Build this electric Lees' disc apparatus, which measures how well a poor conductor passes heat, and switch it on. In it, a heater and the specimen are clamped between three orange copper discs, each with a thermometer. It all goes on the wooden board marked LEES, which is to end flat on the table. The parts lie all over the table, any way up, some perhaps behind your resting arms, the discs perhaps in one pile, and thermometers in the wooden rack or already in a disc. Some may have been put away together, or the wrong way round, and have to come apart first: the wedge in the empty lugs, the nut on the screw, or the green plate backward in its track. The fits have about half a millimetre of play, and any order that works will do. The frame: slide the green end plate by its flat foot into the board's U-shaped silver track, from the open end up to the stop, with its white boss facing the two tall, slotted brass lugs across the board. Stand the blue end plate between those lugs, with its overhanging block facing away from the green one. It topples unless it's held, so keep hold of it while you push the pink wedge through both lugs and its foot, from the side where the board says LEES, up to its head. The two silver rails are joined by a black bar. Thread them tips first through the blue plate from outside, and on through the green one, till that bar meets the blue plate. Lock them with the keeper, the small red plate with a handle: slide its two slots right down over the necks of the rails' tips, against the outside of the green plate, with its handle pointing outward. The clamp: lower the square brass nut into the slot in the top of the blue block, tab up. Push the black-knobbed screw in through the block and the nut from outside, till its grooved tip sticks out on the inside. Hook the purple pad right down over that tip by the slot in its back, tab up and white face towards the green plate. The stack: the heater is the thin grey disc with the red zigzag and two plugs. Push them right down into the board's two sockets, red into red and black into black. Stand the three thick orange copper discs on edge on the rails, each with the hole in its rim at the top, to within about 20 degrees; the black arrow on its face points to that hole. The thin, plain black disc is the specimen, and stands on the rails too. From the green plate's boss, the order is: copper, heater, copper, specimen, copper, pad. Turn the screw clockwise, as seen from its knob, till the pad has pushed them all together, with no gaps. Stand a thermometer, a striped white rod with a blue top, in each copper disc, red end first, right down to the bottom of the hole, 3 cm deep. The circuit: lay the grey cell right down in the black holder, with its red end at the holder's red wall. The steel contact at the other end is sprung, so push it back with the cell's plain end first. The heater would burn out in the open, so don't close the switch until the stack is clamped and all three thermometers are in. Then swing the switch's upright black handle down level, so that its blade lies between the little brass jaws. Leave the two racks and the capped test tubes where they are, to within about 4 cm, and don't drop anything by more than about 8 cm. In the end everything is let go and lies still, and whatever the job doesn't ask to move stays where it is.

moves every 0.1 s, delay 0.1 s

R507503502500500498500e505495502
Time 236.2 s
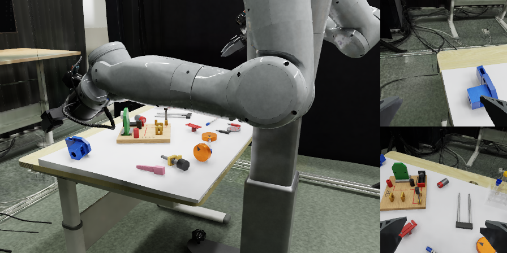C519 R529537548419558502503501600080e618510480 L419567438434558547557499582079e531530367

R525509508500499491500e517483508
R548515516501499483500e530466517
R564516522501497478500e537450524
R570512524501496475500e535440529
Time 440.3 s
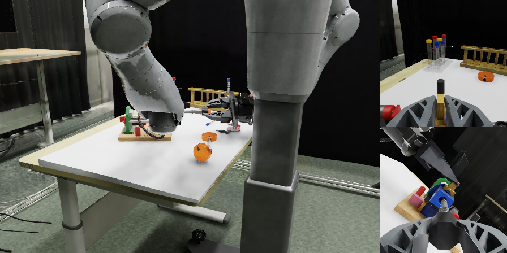C519 R511579512400501497497439579028e610507510 L480572513497516599600502503007e468502397

L500504500
L500503500
L500504500
L500502500
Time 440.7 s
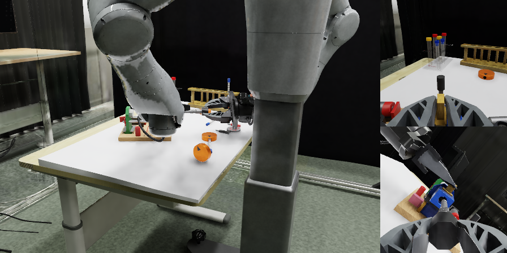C519 R511579512400501497497439579028e610507510 L480573513497515599600502503007e468503397

hold
hold
hold
L501500500500500500514
L501500500500500500509
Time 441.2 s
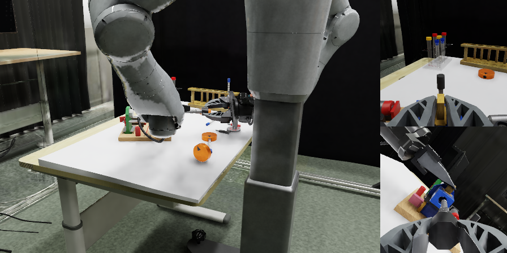C519 R511579512400501497497439579028e610507510 L480574513497515599600502503012e469504397

L501499497500500500506
L501498495
L499498492
L498497490
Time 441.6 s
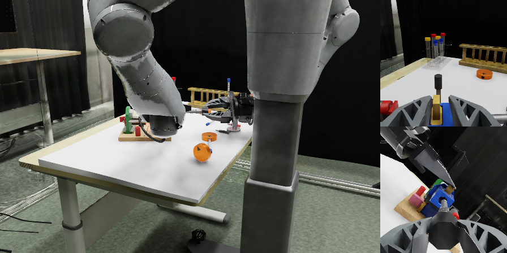C519 R511579512400501497497439579028e610507510 L481573512497515599600501502016e468503396

L499496489
L499496488
L499493482500500500519e495496479
L499490478500500500519e494494475
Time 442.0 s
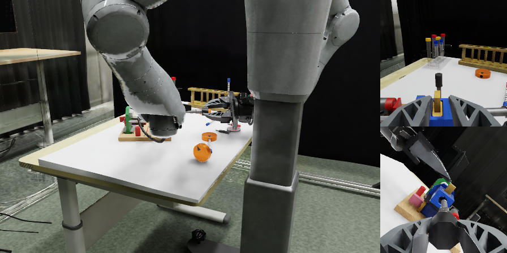C519 R511579512400501497497439579028e610507510 L481571505498515599600502502027e466501390

L499489480500499500512
L500493489
L499495490500500500521
L499495489499500500521
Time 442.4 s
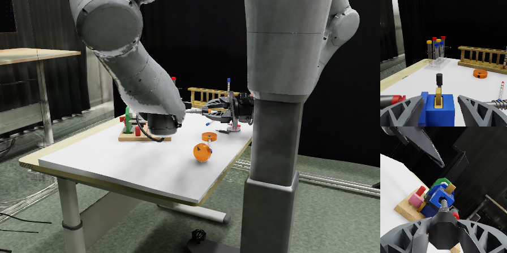C519 R511579512400501497497439579028e610507510 L481568501498515599600502502042e464499385

L499495489499500500512
L500496492
L499497493
L498497493
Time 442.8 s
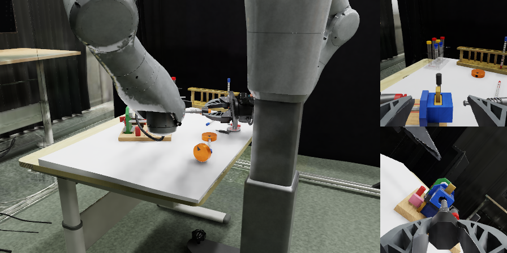C519 R511579512400501497497439579028e610507510 L481566497498516599600501502054e463497382

L498497492
L499497492
L499498495
L499499498
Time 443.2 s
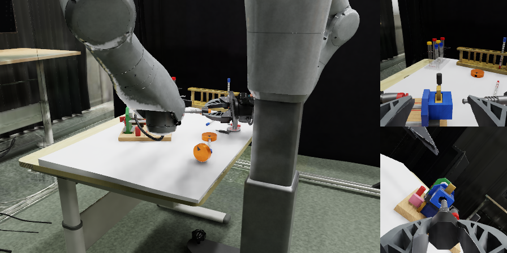C519 R511579512400501497497439579028e610507510 L481565495498516599600501502054e463496380

hold
hold
L498501499
L498501499
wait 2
R499500499
R497501499
R496501499
R496502499
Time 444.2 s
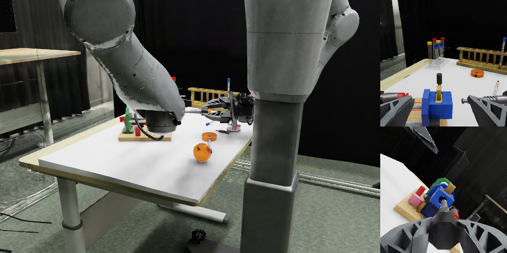C519 R510579512400501497497439579028e610507510 L481565495498516599600501502054e463496379

R497502499
R496502499
R496502499500501501490
R496502498e494502505
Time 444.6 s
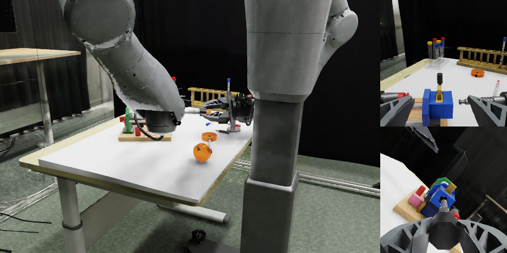C519 R508580512400500497498438579028e609508510 L481565495498516599600501502054e463496379

R496502498e494501507
R496502498
R496501500
R496500499
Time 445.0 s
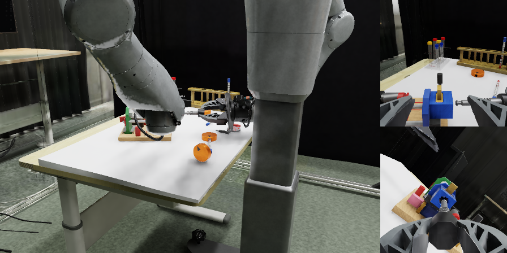C519 R507580512400500498498438579028e607509511 L481565495498516599600501502054e463496379

R496500499
R496500498
R495500498
R495500499
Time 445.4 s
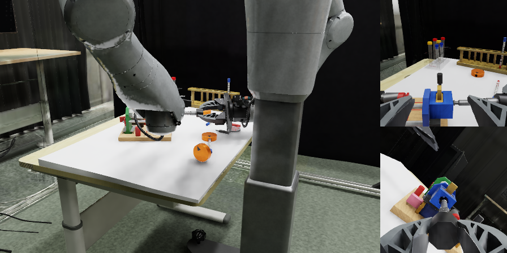C519 R506580512400500498498438579028e606509511 L481565495498516599600501502054e463496379

R495500499e496499505
R496500499e496499506
R496499498
R496499499
